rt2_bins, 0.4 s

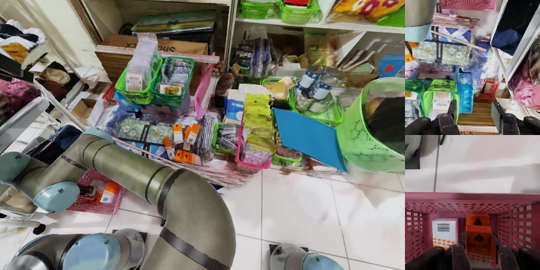R 183 482 78, 0 0 -100, 1 100 0, 35. L 360 461 508, 47 0 -88, 0 100 0, 49. Camera 81 -1 757, 51 6 -86, 8 -100 -2

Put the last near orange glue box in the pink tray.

0 128 128 124 128 128 128 129 128 128 128 128 128 128 111
